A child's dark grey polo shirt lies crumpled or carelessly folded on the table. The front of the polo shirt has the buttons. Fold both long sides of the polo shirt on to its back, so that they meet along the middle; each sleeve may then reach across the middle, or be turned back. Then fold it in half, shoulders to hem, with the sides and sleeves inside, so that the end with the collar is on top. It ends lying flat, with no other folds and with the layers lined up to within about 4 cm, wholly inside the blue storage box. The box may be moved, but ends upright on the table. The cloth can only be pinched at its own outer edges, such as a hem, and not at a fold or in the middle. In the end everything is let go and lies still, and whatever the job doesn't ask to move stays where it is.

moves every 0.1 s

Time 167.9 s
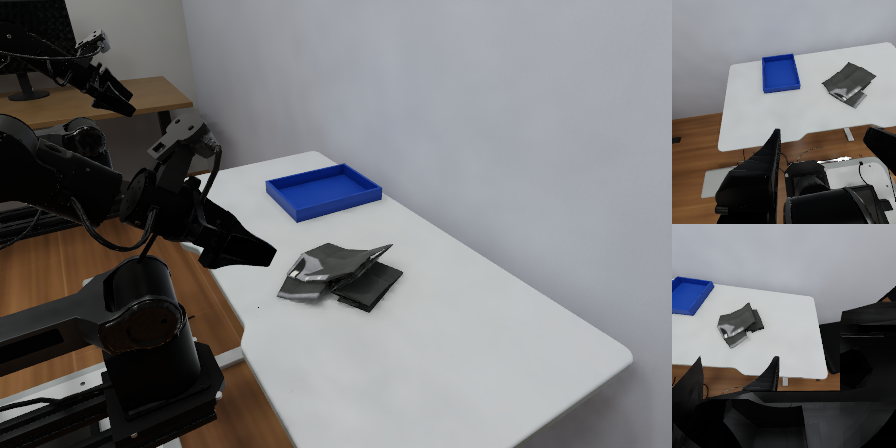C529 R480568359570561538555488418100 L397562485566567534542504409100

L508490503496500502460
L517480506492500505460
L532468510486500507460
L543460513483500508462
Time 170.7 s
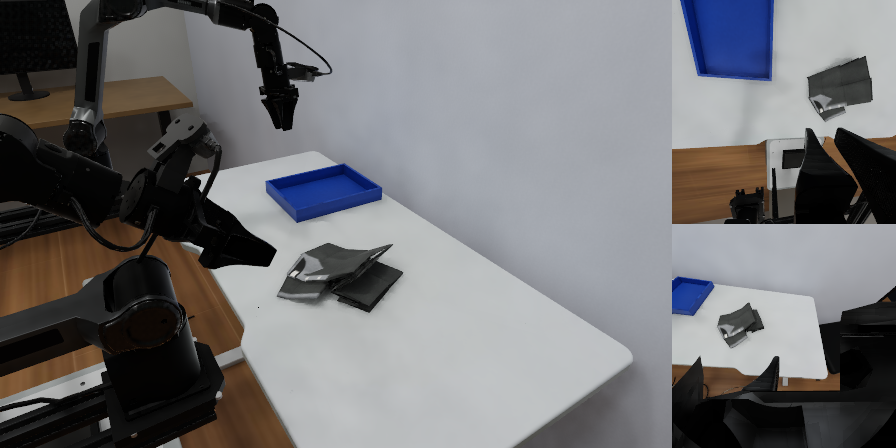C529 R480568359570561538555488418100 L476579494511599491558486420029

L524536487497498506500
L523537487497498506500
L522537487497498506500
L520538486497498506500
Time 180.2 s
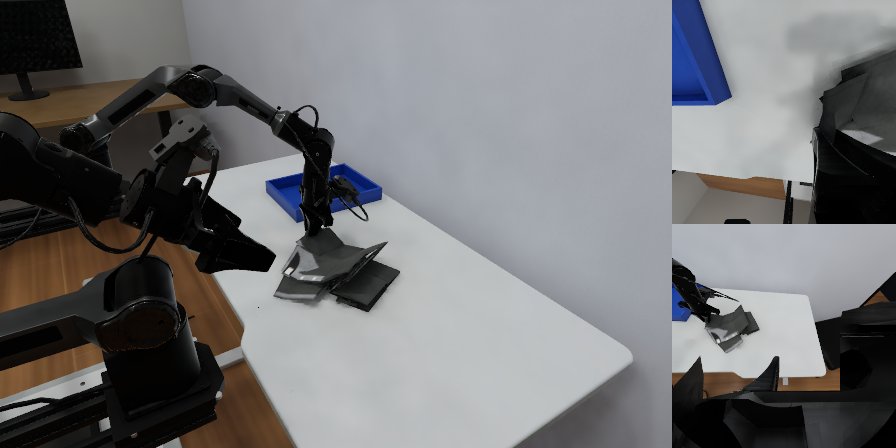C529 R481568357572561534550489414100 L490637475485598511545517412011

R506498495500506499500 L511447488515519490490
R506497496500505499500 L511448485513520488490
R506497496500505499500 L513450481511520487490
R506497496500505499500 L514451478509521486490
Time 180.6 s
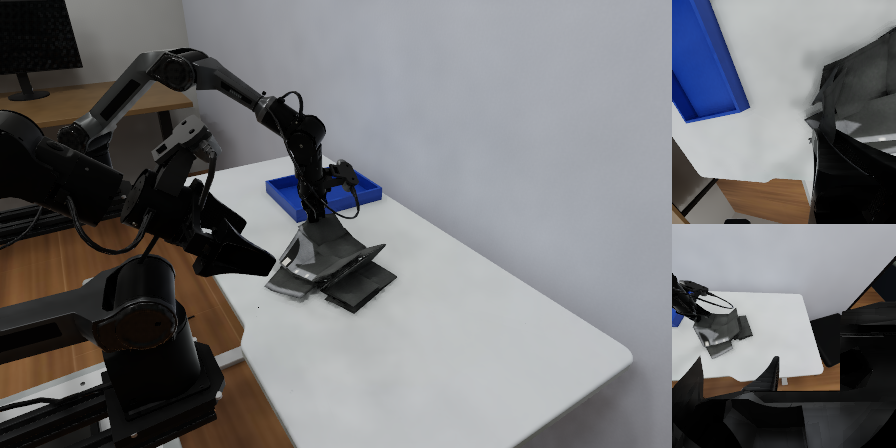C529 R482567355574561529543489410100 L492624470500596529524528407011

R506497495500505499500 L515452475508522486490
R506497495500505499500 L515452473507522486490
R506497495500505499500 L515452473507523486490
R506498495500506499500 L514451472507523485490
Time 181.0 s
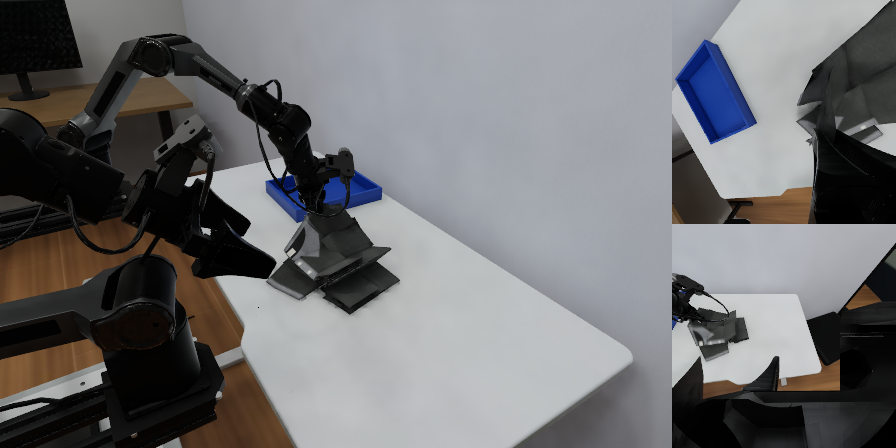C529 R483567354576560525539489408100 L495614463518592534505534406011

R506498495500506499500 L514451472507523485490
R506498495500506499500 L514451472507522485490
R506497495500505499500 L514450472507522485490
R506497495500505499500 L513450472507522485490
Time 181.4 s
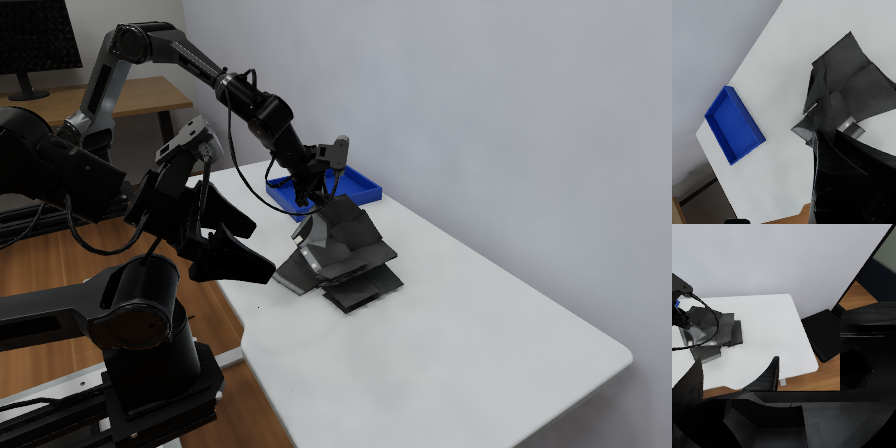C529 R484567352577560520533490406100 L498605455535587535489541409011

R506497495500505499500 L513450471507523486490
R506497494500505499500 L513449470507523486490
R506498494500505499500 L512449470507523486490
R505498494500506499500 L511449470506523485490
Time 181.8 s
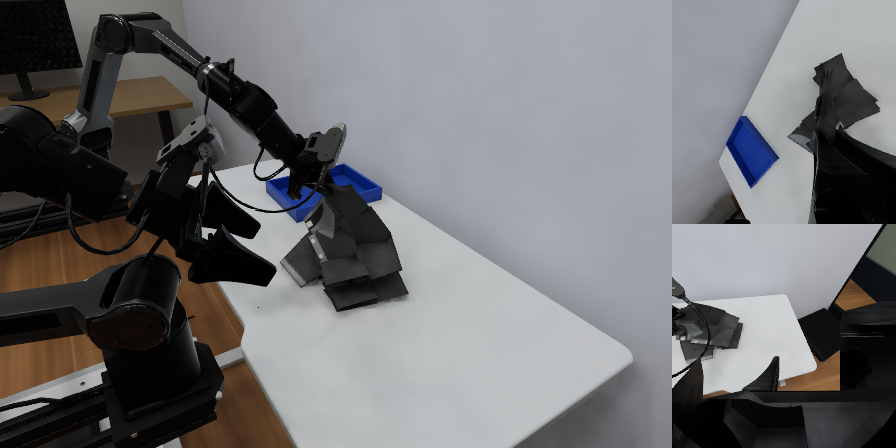C529 R485567350579559517528490404100 L502594446554578530470551420011

R505498493500507499500 L511449471506523485490
R505497493500506499500 L511448470506522485490
R505497494500505499500 L510447470506522485490
R505497494500505499500 L509446469506523485490
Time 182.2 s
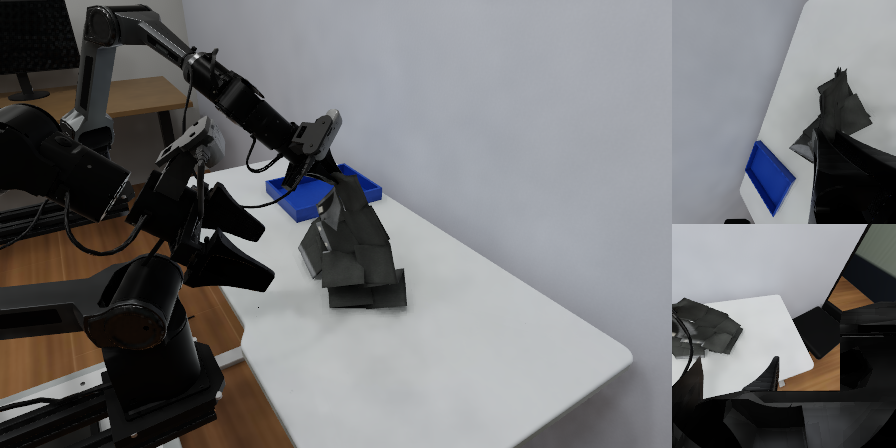C529 R485566349580559512522490403100 L505586438567571522460560431011

R505497494500506499500 L508446470506523485490
R505498494500506499500 L508446470506523485490
R505498494500505499500 L508446470506522485490
R505498494500505500500 L507446469506522485490
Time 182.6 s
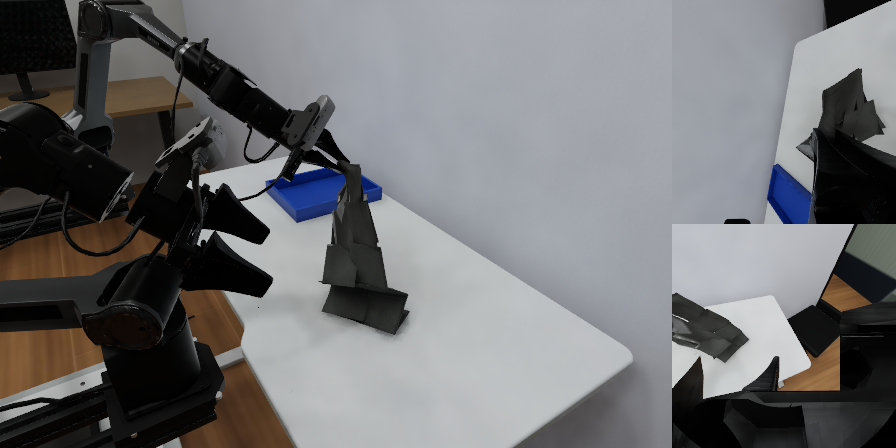C529 R486566346581559506515491402100 L508576429579560507451571450011

R505497494500505500500 L507445469506522484490
R504497493500505499500 L507441469505522483490
R504496493500505499500 L507438469505522481490
R504496493500506499500 L507437469504522481490
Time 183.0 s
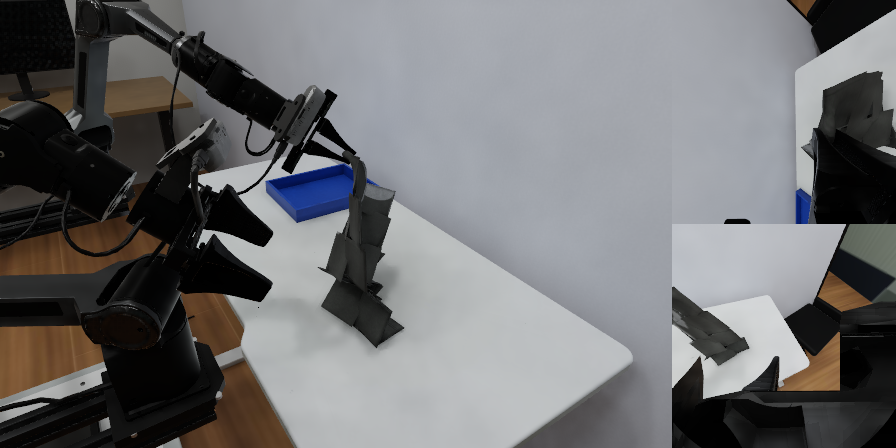C529 R487566345581559503510492401100 L511568420586551491449580468011

R504496492500506498500 L507435470504521480490
R504496492500506498500 L506434473504520480490
R504496493499505499500 L505432477498519480490
R504497492500506499500 L505431480493519481490
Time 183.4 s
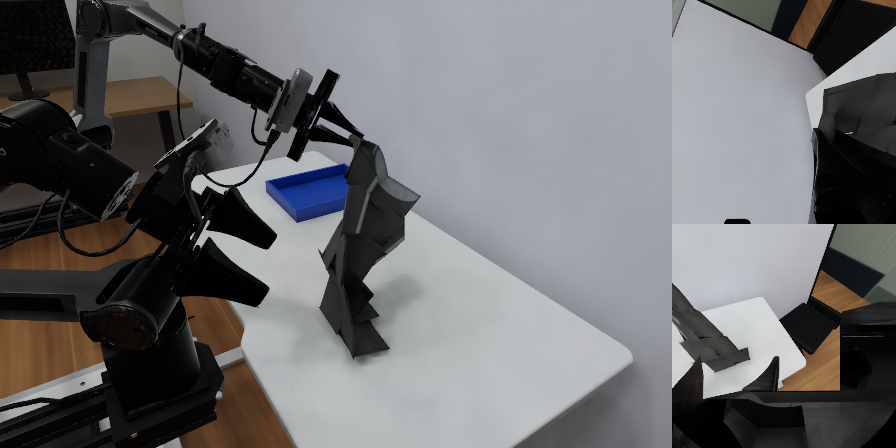C529 R487566342581559498503492400100 L513557411588538473456588483011

R504497492500506499500 L504428482488519481490
R504497492499505499500 L502425483486518481490
R504497492499506499500 L501425484485518482490
R503497492500506499500 L500427484485518483490
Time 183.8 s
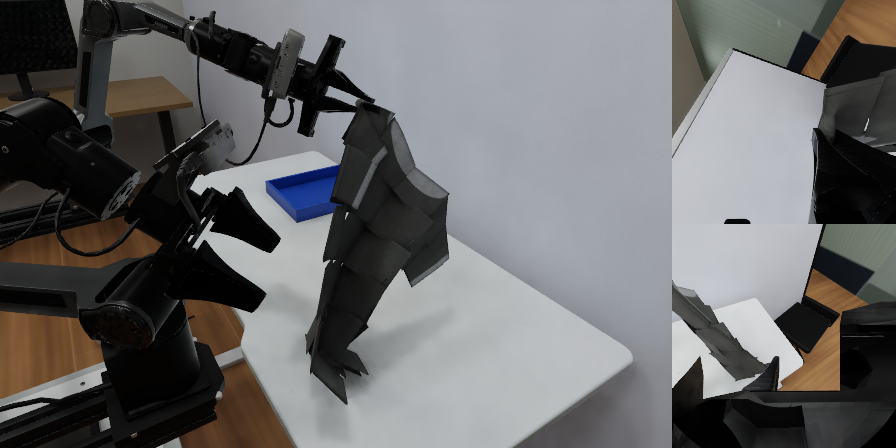C529 R487565340581558492496492400100 L516541405585519451467592479011

R503497493500505499500 L499433485485517485490
R503498494500504499500 L498441487488516487490
R503498494500504499500 L497446490489513489490
R503498496 L496457494492509492490
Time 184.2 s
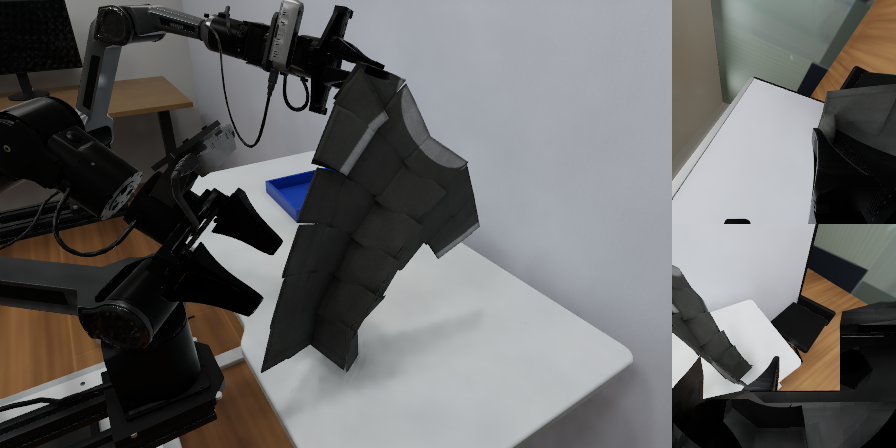C529 R488565339581558489493492401100 L518530401577504436473593474011

R503498496 L495461496493507493490
R503498497 L495463497494506494490
R503498496499502500500 L496462497494506494490
R503498496 L495463498494505494490
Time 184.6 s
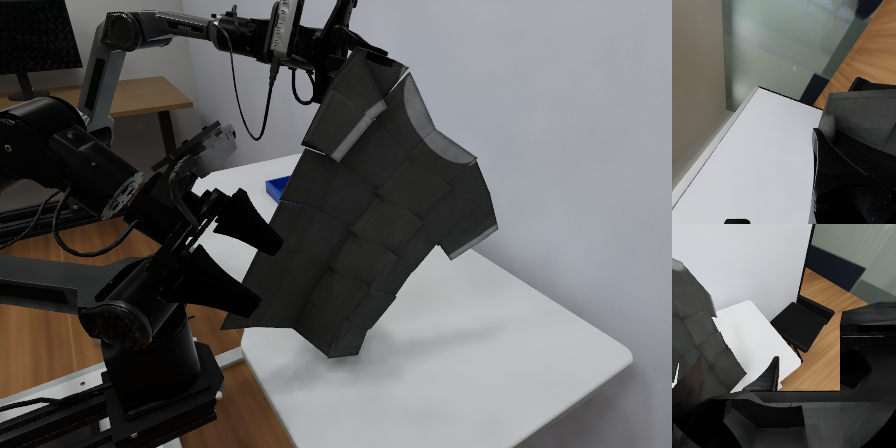C529 R488565338581558488491493401100 L518526399572499431474593472011

R503498497499502500500 L495464499494504494490
R503497497 L495466500495504494490
R503497497 L495466500495504494490
R503497498499501499500 L495466500495504495490
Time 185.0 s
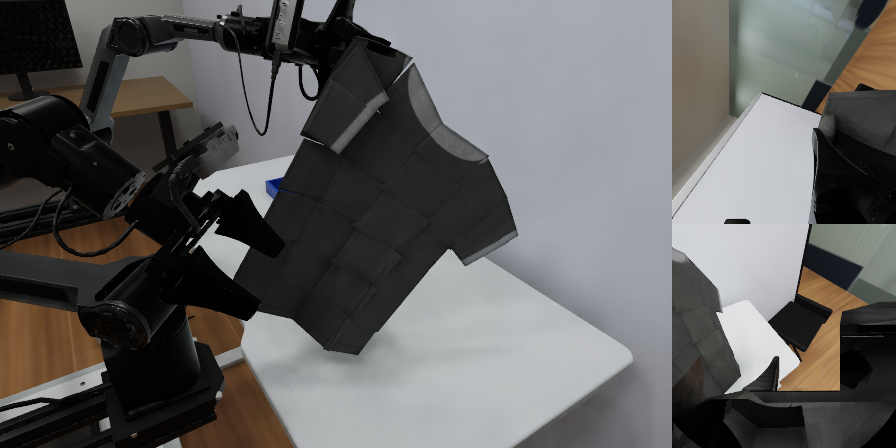C529 R488565337580558487489492401100 L519523398569495428476593471011

R502497498 L494468501495502495490
R502498499 L494471502496501496490
R501498499 L494473502496500496490
R501498499 L494474503496500497490
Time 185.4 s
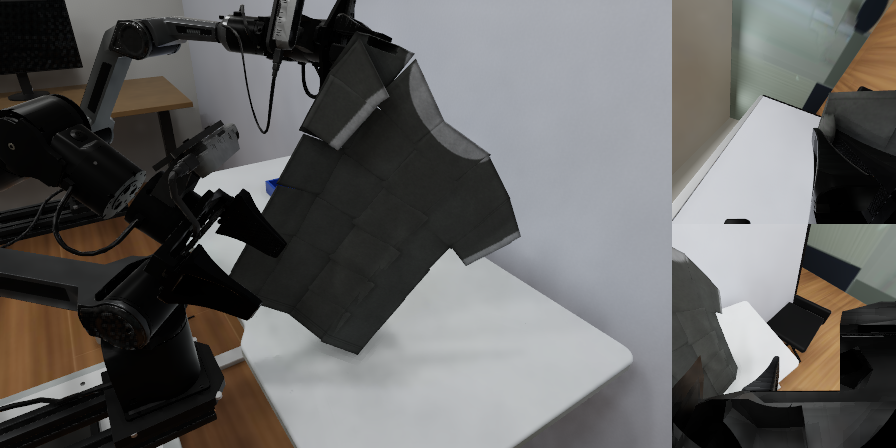C529 R488565337580558486488492401100 L519522397568494427476592471011

L494474503496500497490
L493473503496500496490
L494476503497500497490
L494480502498500497490
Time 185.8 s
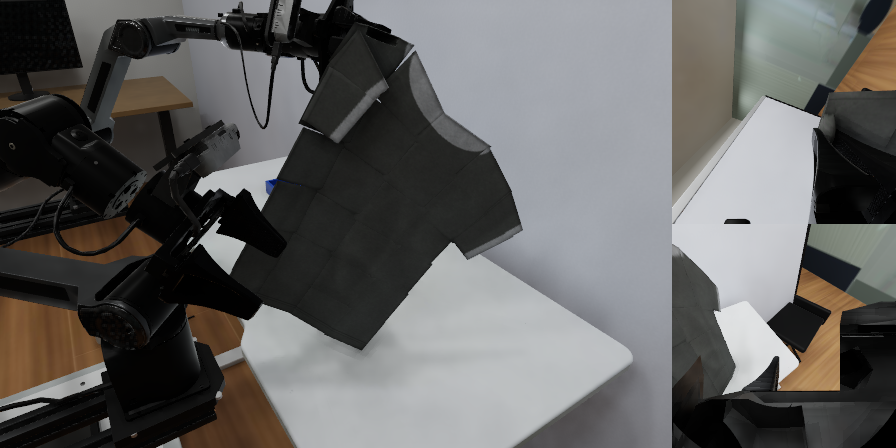C529 R488565337580558486488492401100 L518519398568492427477592469011

L496485502
L497492501
hold
hold
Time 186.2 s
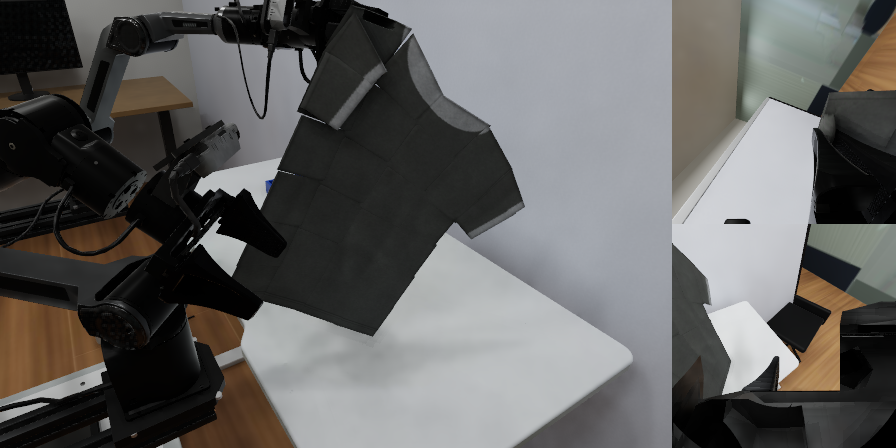C529 R488565337580558486488492401100 L517515398567490427479592467011

L500503499
L500503499
L500502499
L500502499
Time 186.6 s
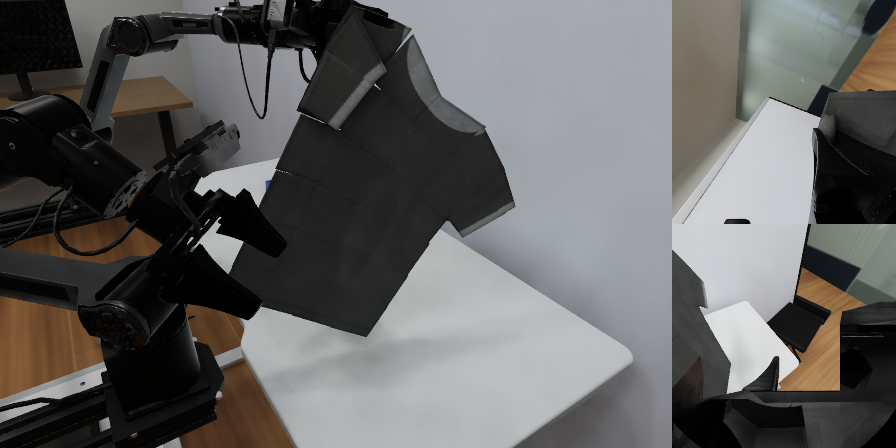C529 R488565337580558486488492401100 L517515398567490427479592468011

L500502499
hold
hold
hold
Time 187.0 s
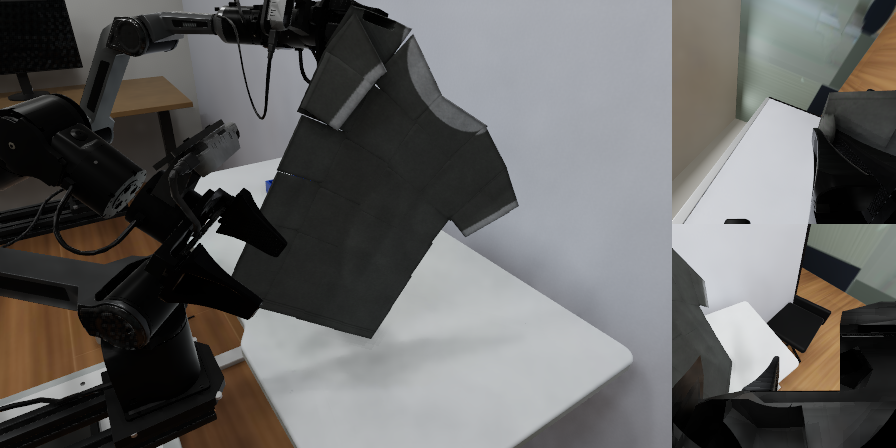C529 R488565337581558486488492401100 L517515398567490427479592468011

hold
hold
hold
hold
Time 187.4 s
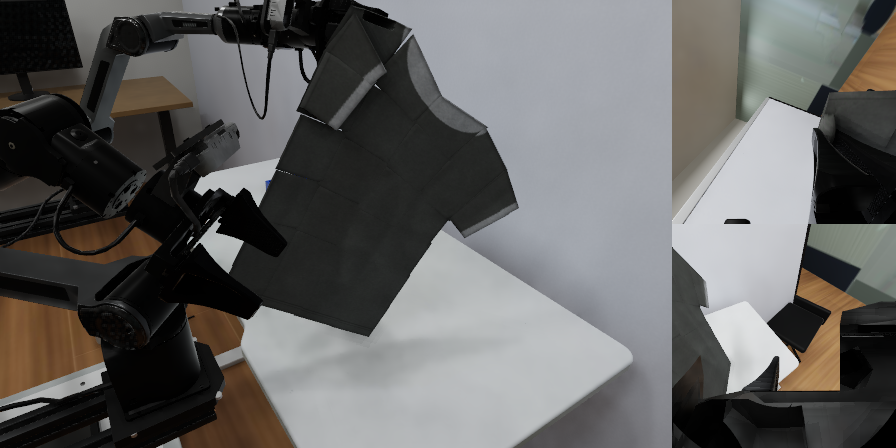C529 R488565337581558486488492401100 L517515398567490427479592468011

hold
hold
hold
hold
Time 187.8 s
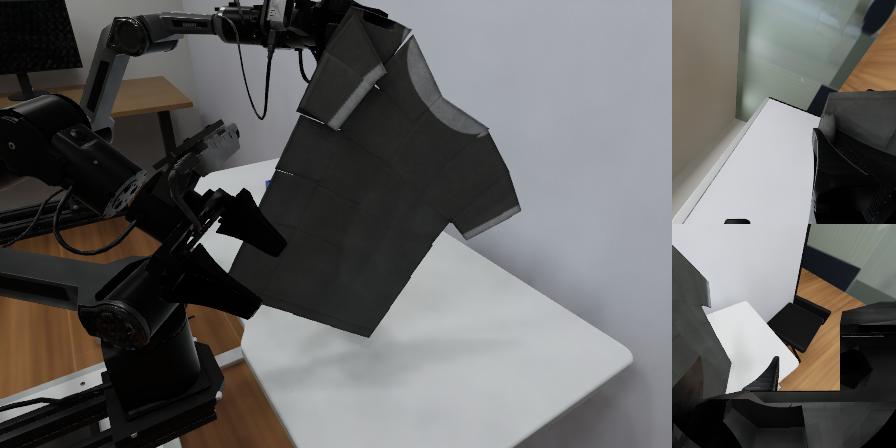C529 R488565337581558486488492401100 L517515398567490427479592468011

hold
hold
hold
hold
hold
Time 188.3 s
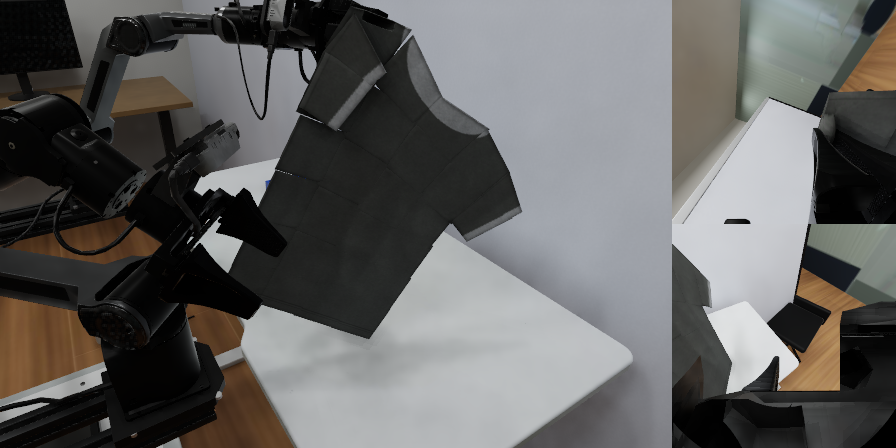C529 R488565337581558486488492401100 L517515398567490427479592468011

hold
hold
hold
hold
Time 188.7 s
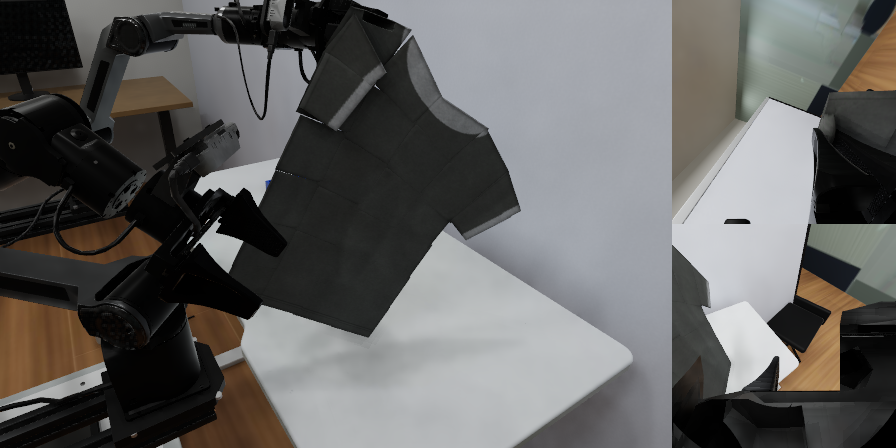C529 R488565337581558486488492401100 L517515398567490427479592468011

hold
hold
hold
hold
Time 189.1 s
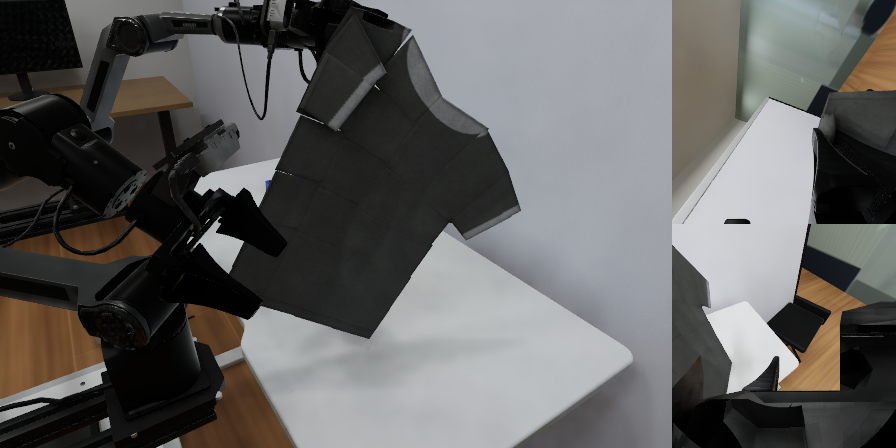C529 R488565337581558486488492401100 L517515398567490427479592468011

hold
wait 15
L495506511502500501490
L489512522504501502490
L485517532506501502490
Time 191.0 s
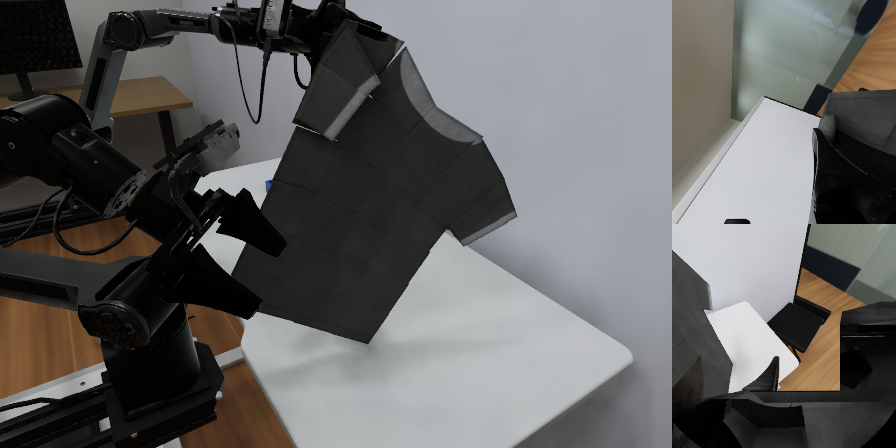C529 R488565337581558486488492401100 L515520400567495426476593472011

L482516536506501502490
L483516538506501502490
L484520535506501501490
L483524531506502501490
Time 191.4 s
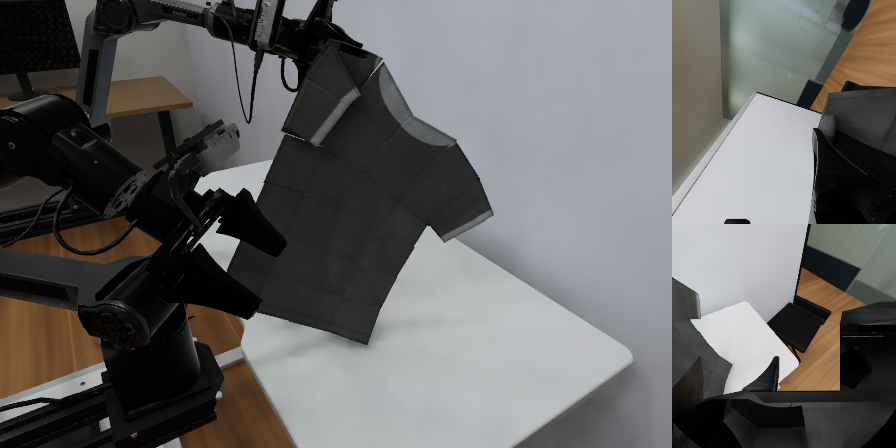C529 R488565337581558486488492401100 L509527413567503426472594479011

L483527529507503501490
L489516520504502500490
L489516520504502500490
L487521521504503500490
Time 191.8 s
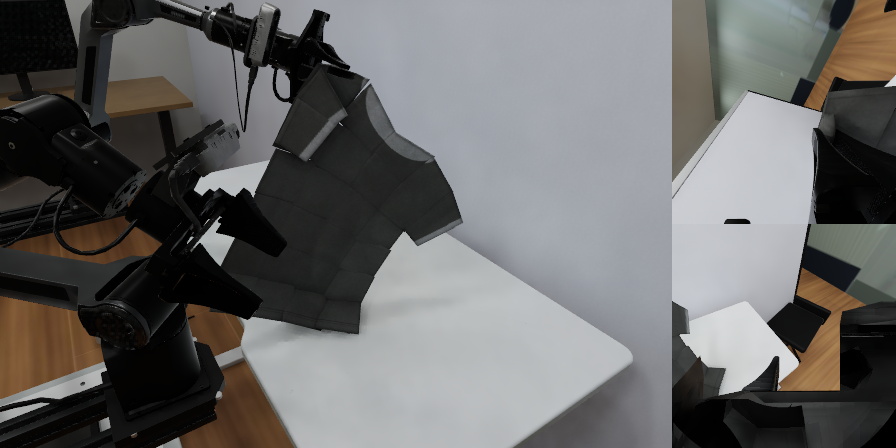C529 R488565337581557486488492401100 L505535420565509425469594484011

L485528525505503501490
L489521519504502500490
L489521518504502500490
L487523520504503500490
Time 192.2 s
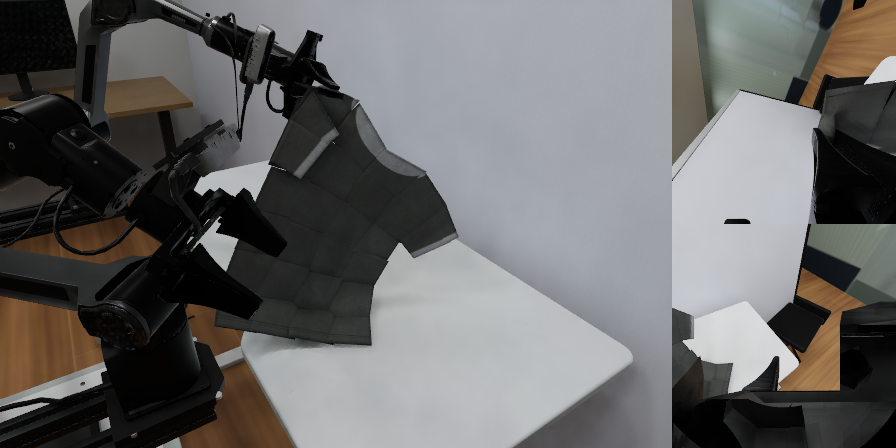C529 R488565337581557486488492401100 L501544426563515424466593490011

L485528524505503501490
L489520518504502500490
L488521518503502500490
L487524519503503499490
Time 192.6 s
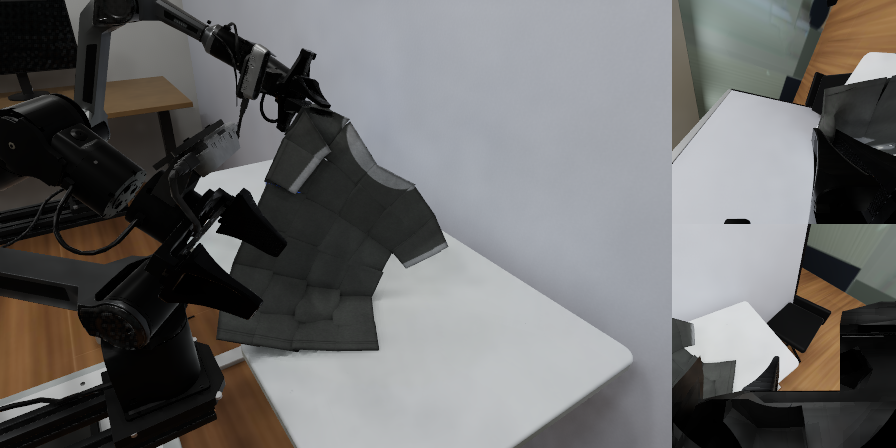C529 R488565337581557486488492401100 L497553432562520424464593495011

L484529523504503500490
L489521518503502500490
L489524518503502500490
L487527518503503500490
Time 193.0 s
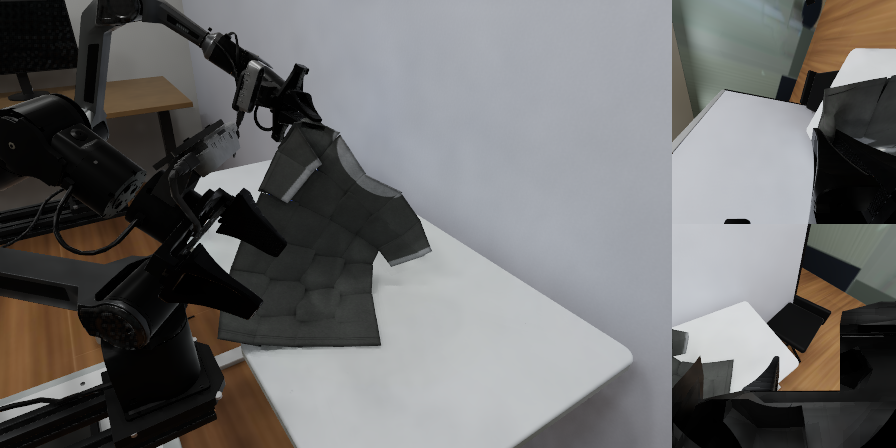C529 R488565337581557486488492401100 L493561439560523424463593499011

L484534522503503501490
L488528517502503501490
L488529517502503501490
L487532518502503502490
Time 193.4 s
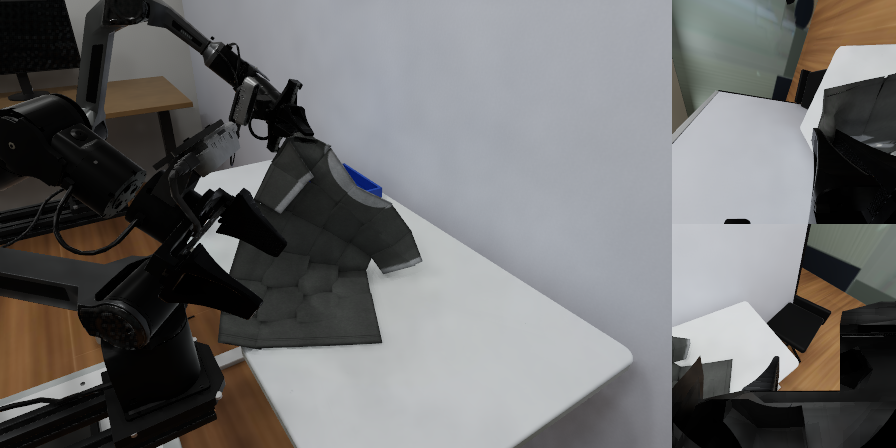C529 R488565337581557486488492401100 L490568444559526424463593503011

L484537521503503502490
L487529516502502502490
L487530516503502501490
L486532518503502501490
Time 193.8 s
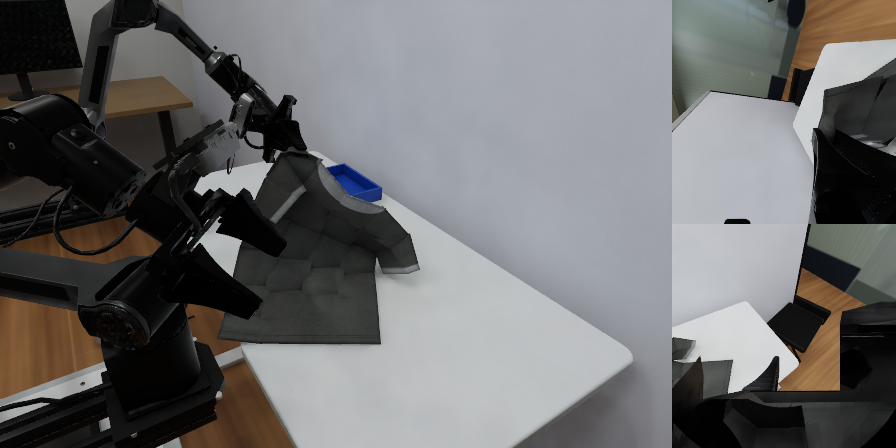C529 R488565337581557486488492401100 L486579450557531424461592508011

L483538522503502502490
L486529516502502502490
L485529516503502501490
L484531517503502501490
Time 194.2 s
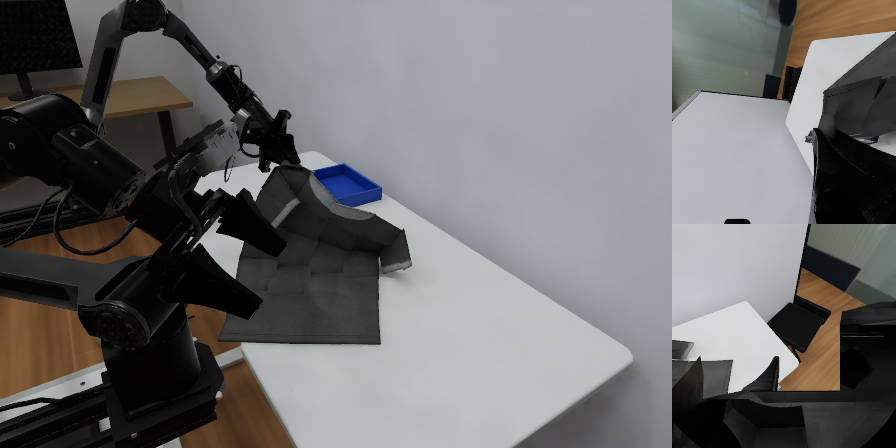C529 R488565337581557486488492401100 L482588456556535425460591512011

L482538520504501501490
L485529515503501501490
L485529515503501501490
L484532517503501501490
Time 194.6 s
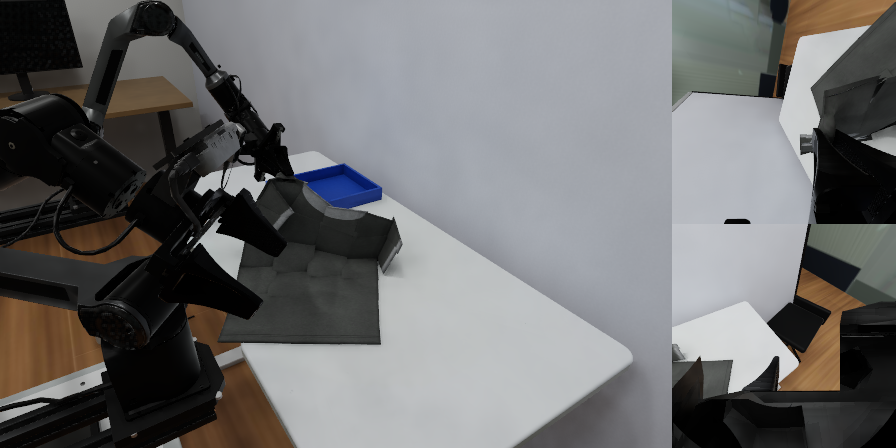C529 R488565337581557486488492401100 L477597462556539427460590517011

L481539521504501502490
L484531515503501502490
L484530516504501502490
L483533517504501502490
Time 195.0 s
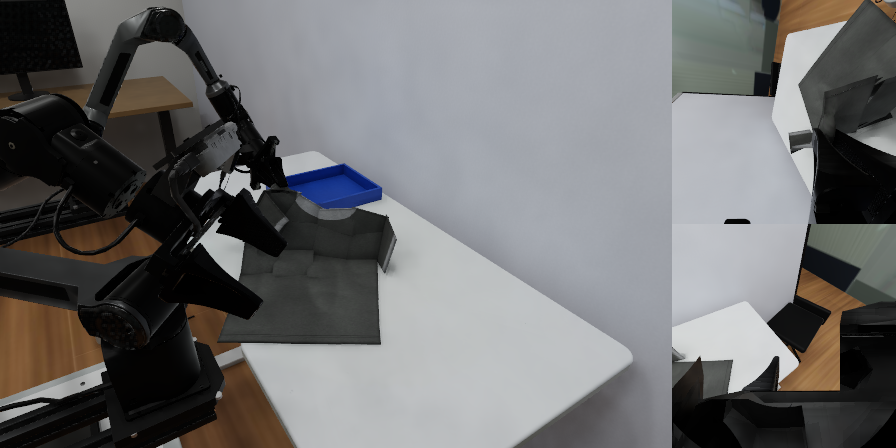C529 R488565337581557486488492401100 L473606468555542428459589521011

L480539521505501502490
L484531515504500501490
L483531516506501501490
L481533517507501501490
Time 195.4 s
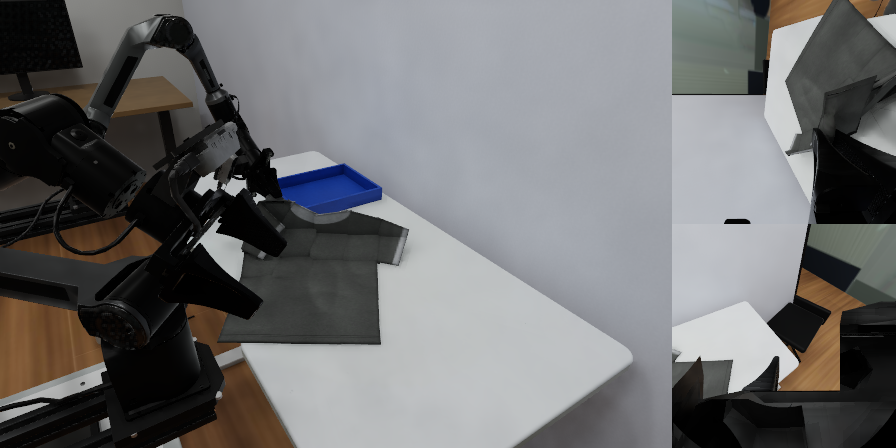C529 R488565337581557486488492401100 L469615474555547431459587527011

L479537520508501502490
L477539522512502502490
L477538522514503502490
L477535520514503502490
